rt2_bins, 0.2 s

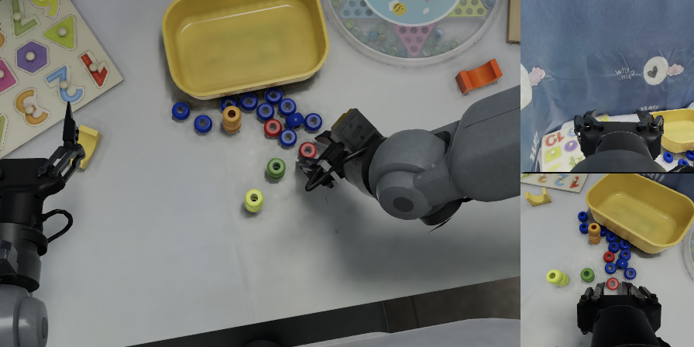R 342 -135 23, 33 27 -91, 63 -77 0, 41. L 419 218 213, 95 -13 -28, -14 -99 -1, 89. Camera 130 -20 1080, 18 -3 -98, -18 -98 0

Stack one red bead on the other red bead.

0 128 128 124 128 128 128 139 128 128 128 128 128 128 0
